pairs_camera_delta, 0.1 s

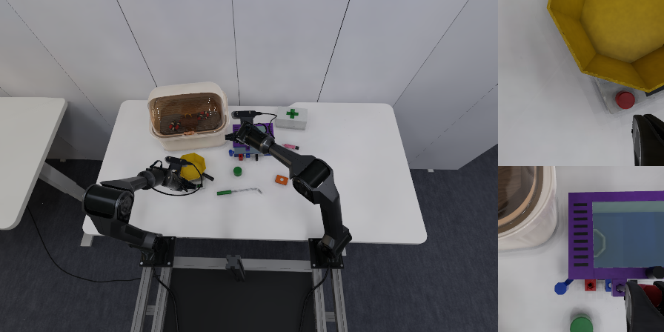R -6 -113 1065, -1 -4 100, 100 -4 1, 13. L -274 80 1092, 8 21 97, 97 20 -12, 0. Camera 1079, -2 -45 -89

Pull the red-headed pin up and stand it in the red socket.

R: position x=+0 y=-11 z=-30 rotation rx=+0.5 ry=-0.2 rz=-0.6 grip=-13 | L: position x=+0 y=+0 z=+0 grip=+1
